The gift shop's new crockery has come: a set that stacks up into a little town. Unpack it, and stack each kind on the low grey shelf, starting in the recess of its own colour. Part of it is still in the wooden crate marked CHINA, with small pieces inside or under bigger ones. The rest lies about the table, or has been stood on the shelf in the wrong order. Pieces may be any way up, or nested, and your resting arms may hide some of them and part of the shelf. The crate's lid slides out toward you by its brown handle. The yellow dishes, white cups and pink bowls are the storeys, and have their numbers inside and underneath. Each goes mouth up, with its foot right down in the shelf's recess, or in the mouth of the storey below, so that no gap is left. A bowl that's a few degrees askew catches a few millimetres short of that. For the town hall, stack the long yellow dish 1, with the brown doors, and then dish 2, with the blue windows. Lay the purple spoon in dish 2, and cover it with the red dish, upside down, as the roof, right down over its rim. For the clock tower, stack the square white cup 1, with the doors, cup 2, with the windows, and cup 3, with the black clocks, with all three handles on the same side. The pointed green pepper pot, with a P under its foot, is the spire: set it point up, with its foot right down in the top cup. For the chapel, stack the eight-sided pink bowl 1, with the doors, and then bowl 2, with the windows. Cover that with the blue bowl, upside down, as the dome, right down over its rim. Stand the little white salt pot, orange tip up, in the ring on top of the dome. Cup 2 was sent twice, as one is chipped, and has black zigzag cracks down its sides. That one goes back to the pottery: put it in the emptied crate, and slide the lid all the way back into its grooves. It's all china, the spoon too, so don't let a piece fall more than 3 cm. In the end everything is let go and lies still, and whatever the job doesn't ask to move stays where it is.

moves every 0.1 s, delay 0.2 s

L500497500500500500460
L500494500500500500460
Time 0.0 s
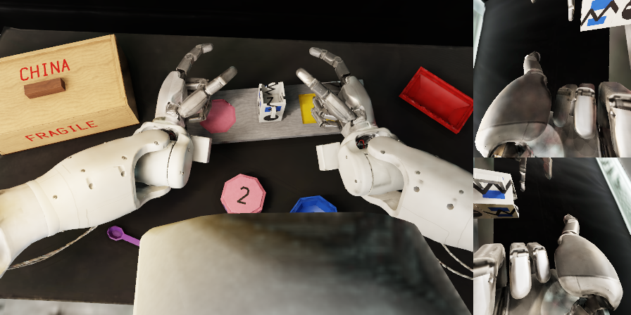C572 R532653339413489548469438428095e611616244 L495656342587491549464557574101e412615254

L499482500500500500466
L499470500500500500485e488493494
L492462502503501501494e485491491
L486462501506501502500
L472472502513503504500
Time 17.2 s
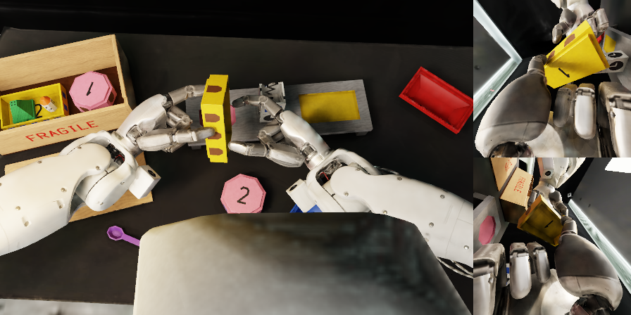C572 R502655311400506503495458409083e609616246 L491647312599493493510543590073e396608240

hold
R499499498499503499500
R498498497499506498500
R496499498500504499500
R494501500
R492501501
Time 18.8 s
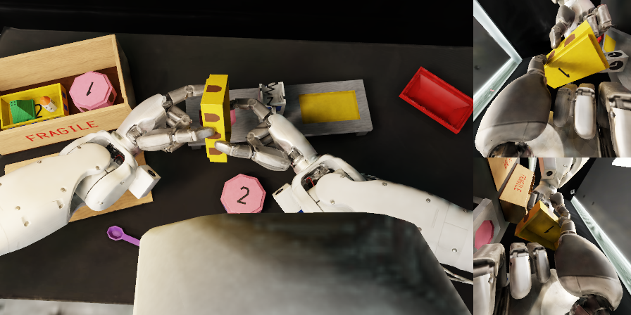C572 R497654310401507507490457410074e606618247 L491647313600493493509543590073e396608240

hold
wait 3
L500500499500500500514
L500500499500500500513
L500500500500500500513
hold
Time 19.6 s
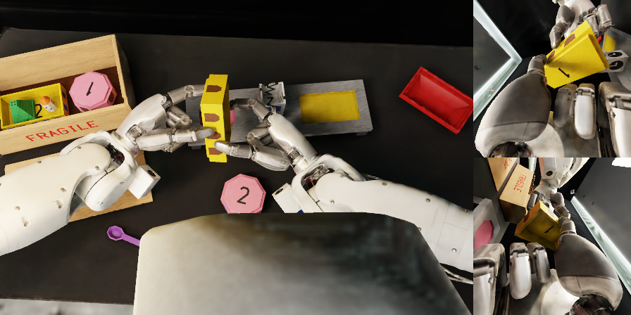C572 R496654310401508507490457410074e606618247 L491647312599493493510543590078e396608240

hold
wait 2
L497501500
L493501501
L480501502501500501500
L468502503
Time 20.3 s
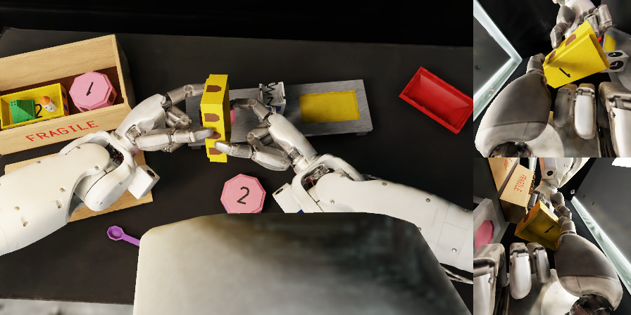C572 R497655310401508507490457410074e606617247 L489647313599493493510543590080e395606239

R500495500 L457502507503502508500
R500491500 L452502511506504515500
R503486502502497498490 L454500517509506523510
R506483503504495497490 L459498519511509528510e494486497
R513484506509489494490 L461497521512509530505e497488500
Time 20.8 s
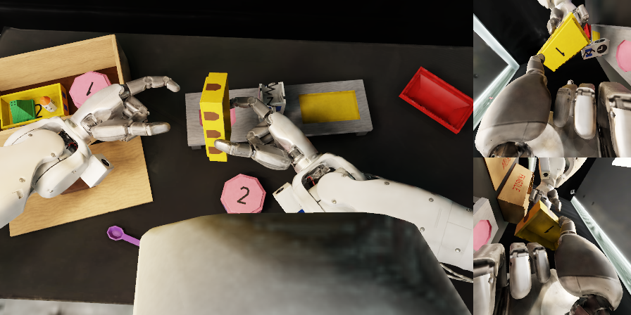C572 R497651310401509506491458410074e607615248 L468649317598515487507537593085e392600236

R518487508512484490490 L463498520512508530500
R524490511513483485490 L464496520512509530500
R527492510514483482490 L463497520512509530500
R531495513513485479490 L464497521512509530500
R532497514513486477490 L464497521512509530500
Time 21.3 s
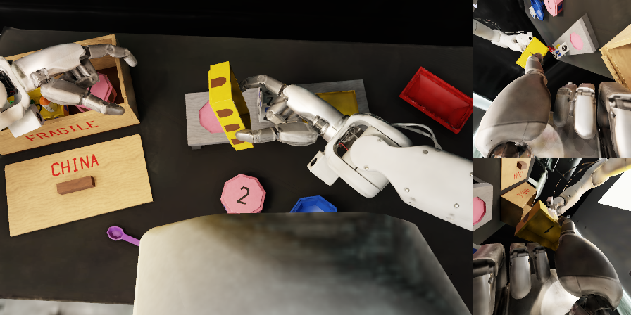C572 R507645314407532483510478403074e612602250 L447648328570569482507519598089e391593238

R535499516512489474490 L465500520512509530500
R537501517512491472490 L465503520512509530500
R542502520512494470490 L467517519511509528500
R544502522511497469490 L469530517511509526500
R548508524511501468490 L480540511507506518500
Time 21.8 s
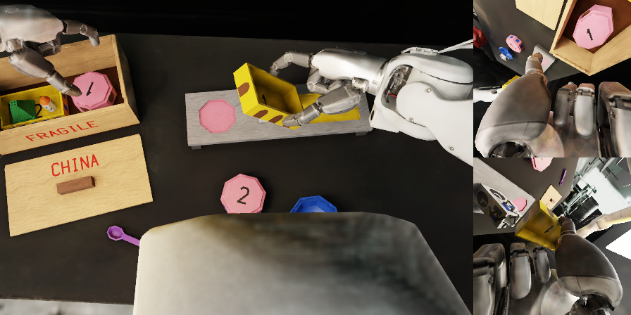C572 R527645323439577479522491403074e614588252 L428651339519598493518503598089e393590243

R550515524511503467490 L489544507504503510500
R548526522509505470490 L495543502501502504500
R544534521508507473490 L499537500
R529540513505505482490 L501523500
R515540506503502490490 L501512500
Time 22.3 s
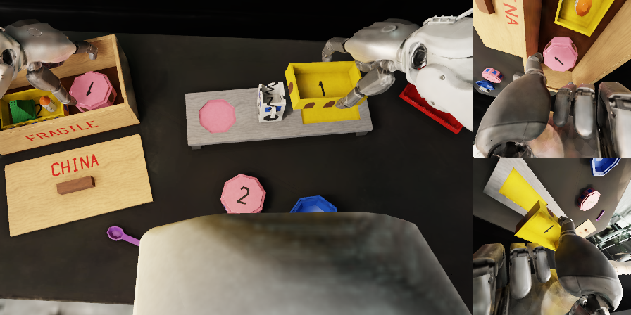C572 R553656335491600498512499401074e613580254 L421672342500600500524500597089e396594248

R506537502501501496490 L501505500
R501532501
R499521500
R499510500
R499503500
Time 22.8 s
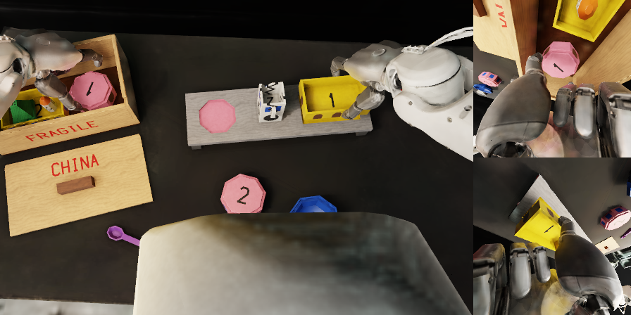C572 R557674337500600500510500400074e609585257 L421675342500600500524500597089e398596249

hold
hold
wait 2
R501502499
R502505498501500501490
R501505499
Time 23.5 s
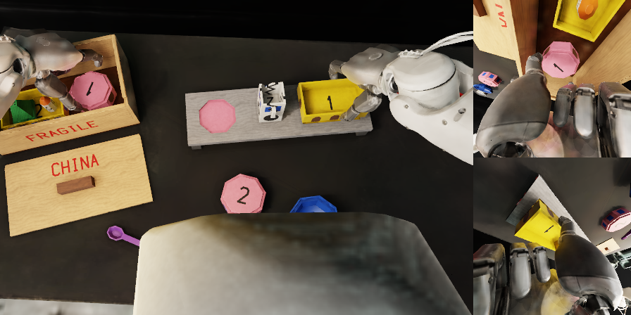C572 R556675337499600500510500400074e608586257 L421675342500600500524500597089e398596249

R500504500
R500504500
R500505500
R500504500
R500504500
